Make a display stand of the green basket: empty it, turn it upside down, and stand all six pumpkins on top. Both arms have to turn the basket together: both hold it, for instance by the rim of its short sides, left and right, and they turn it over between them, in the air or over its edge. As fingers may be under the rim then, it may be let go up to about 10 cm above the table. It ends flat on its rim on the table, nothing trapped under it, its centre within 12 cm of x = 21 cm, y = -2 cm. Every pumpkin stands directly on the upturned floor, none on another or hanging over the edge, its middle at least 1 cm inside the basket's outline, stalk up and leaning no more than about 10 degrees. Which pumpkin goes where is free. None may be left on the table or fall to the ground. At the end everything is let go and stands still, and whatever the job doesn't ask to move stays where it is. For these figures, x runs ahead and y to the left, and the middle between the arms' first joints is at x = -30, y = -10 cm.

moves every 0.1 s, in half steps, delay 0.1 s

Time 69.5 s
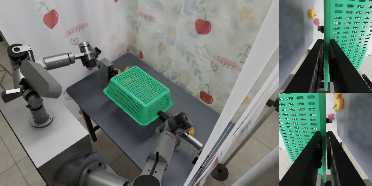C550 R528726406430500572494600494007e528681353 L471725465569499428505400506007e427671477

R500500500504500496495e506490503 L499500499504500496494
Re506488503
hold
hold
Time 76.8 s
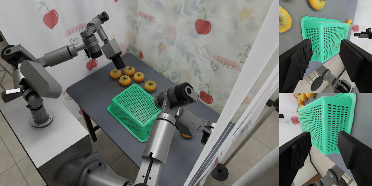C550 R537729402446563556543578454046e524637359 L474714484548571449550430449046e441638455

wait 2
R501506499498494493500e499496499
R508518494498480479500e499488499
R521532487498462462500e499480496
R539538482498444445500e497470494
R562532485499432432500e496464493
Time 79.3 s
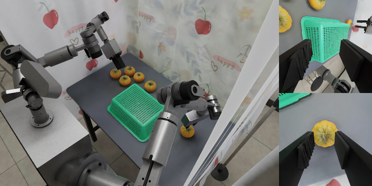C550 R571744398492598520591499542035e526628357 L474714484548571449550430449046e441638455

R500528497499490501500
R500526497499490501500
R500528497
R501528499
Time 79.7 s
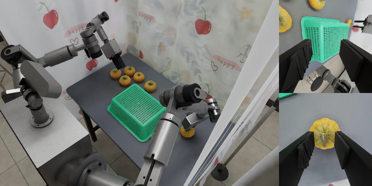C550 R571749397490598519588499548035e528632357 L474714484548571449550430449046e441638455

R500516500500500500465
R500504500500500500465
R500500500500500500491
hold
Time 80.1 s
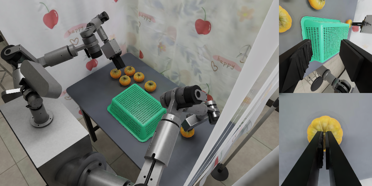C550 R571752397490598519588500548004e528634357 L474714484548571449550430449046e441638455

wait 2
R500464500
R500428500
R501412504
R501414501
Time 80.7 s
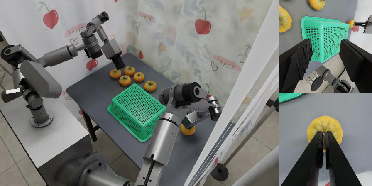C550 R570743397490598519588500548004e527628356 L474714484548571449550430449046e441638455

R501414501
R501414501
R501412501
R501414501
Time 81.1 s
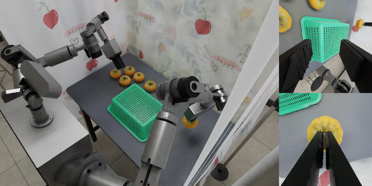C550 R570725397490598519588500548004e524618353 L474714484548571449550430449046e441638455

R503450503
R503486503
hold
hold
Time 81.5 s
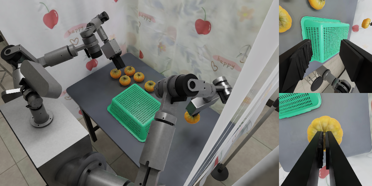C550 R571716398490598519588499548004e522613351 L474714484548571449550430449046e441638455

R490502502500498500498e497496500
R462508508497492503498e490492499
R427514515496486504498e483486497
R396514525496478504498e473478493
R372510529496472504498e469472492
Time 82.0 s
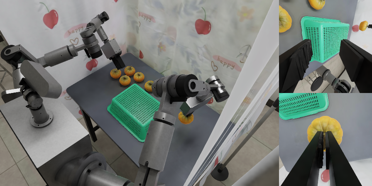C550 R560718399487598516584502555004e520611350 L474714484548571449550430449046e441638455

R358502532497466503498e467470488
R351494531499464501498e466468486
R353488531503464500498e467470485
R363482529507464498498e470472485
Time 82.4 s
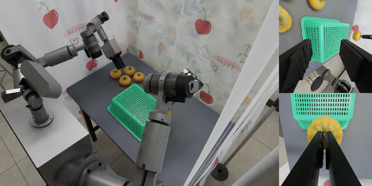C550 R531719405483598510568504573004e513605348 L474714484548571449550430449046e441638455

R382480525507468498498e474476486
R408482517506476500498e481482490
R446488509504484499498e490490493
R480494503503494500498e496494496
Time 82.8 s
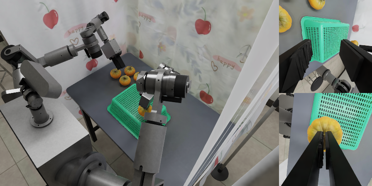C550 R509716410482598510551500586004e508601346 L474714484548571449550430449046e441638455

R496498501
hold
hold
hold
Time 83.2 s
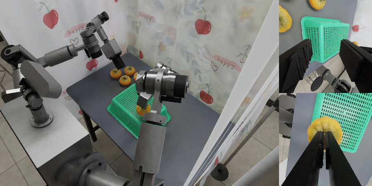C550 R507715410482598511550500586004e508600345 L474714484548571449550430449046e441638455

R500508500
R500518500
R499522499
R499522499
R500522500
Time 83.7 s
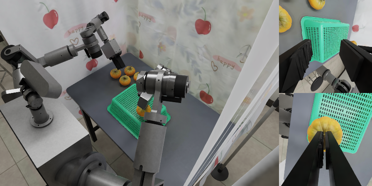C550 R508718411482598512551499586003e508601346 L474714484548571449550430449046e441638455

R500522500
R500522497
R500522497
R500522500
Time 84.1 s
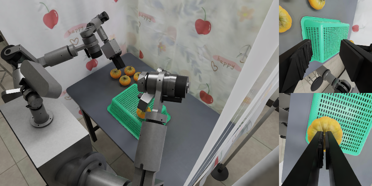C550 R508723411482598512551499586003e509604348 L474714484548571449550430449046e441638455

R500522500
R499512499500500500528
R499504499500500500528
R500500500500500500512
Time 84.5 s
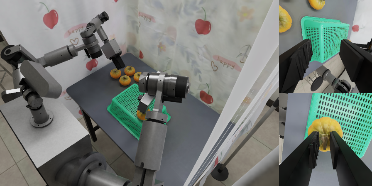C550 R508726410482598512551499586025e509605349 L474714484548571449550430449046e441638455

hold
hold
hold
R500456500500500500516
R500410500500500500516
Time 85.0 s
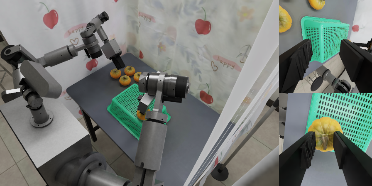C550 R508725410482598511551500586037e509605349 L474714484548571449550430449046e441638455

R501436504
R501482504
hold
hold
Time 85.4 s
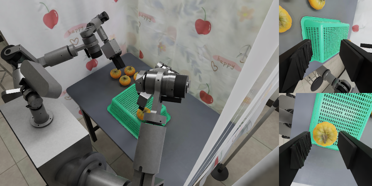C550 R507714411482598512550499586047e508600345 L474714484548571449550430449046e441638455

hold
R521500498499506499500e504502501
R576498493497520500500e518504501
R637496485497536500500e535506501
R678490474499546499500e548508499
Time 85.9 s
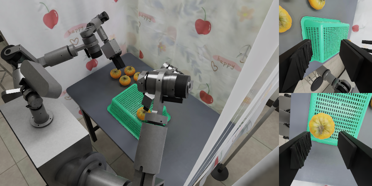C550 R518714409483598512559500581047e510600345 L474714484548571449550430449046e441638455

R682484467501546499500e549508498
R656484465503540500500e544508498
R600488474501526499500e530506498
R541494489501510499500e511502500
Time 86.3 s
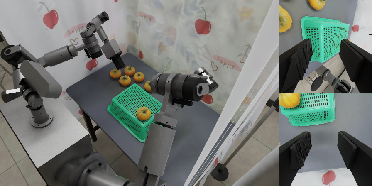C550 R552711403488598518580499559047e519602345 L474714484548571449550430449046e441638455

R507498498
hold
hold
hold
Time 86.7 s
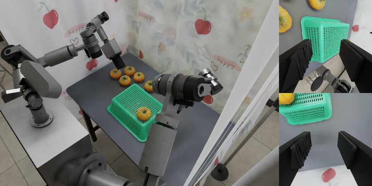C550 R555711402488598518582499557047e520602345 L474714484548571449550430449046e441638455

L500502500e499502501
L500506503501504501500e499504504
L501512504503508503500e499508507
L506520506504512504500e497512509
L507526507504514507500e497516511
L509530508506516508500e497520511
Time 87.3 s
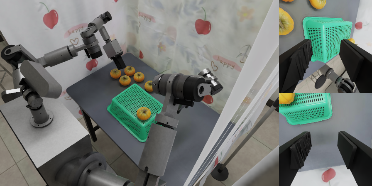C550 R555711403488598518582499557047e520602345 L475716485543574448547433443046e441640457

L512534511509520508500e497522514
L514538514511522508500e496524516
L517540514513524507500e495528517
L519542515514526505500e493532519
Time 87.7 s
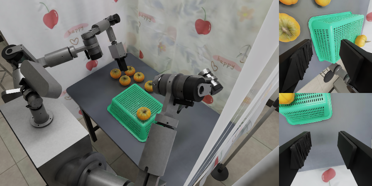C550 R555711403488598518582499557047e520602345 L478724488531580449542440432046e440645460

L523542517516526507500e492532520
L529542516517526505500e490534521
L533540515518528501500e489536520
L537536513518528498500e488536521
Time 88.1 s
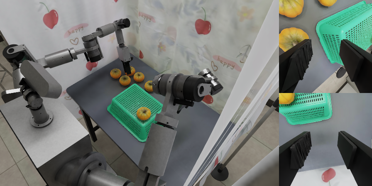C550 R555711402488598518582499557047e520602345 L484732491518587455529451418046e438651464

L541534512520528497500e486536523
L547530509521528495500e485536521
L550524506521526493500e483536520
L552516500520526488500e482536519
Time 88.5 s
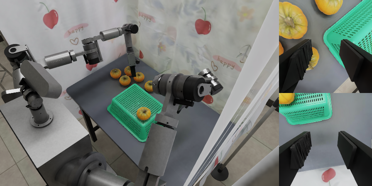C550 R555711402488598518582499557047e520602345 L493739493512593466510464407046e435659468

L551512499520524488500e482534519
L548510496518522487500e483532517
L549502492517522486500e483532517
L553494485515520484500e483534514
